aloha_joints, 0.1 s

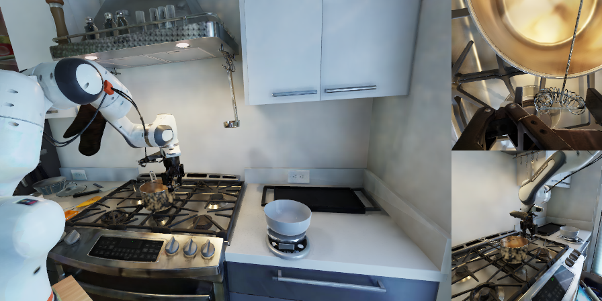R joints 33 24 -11 -106 6 131 92, 591 245 148, -1 -1 -100, 96 27 -1, 71. Camera -2 -563 566, 75 61 -25, 61 -79 -7
[0.568, 0.426, -0.190, -1.849, 0.100, 2.287, 1.601, 0.81]

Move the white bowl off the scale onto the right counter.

[0.573, 0.378, -0.194, -1.850, 0.084, 2.245, 1.613, 0.81]
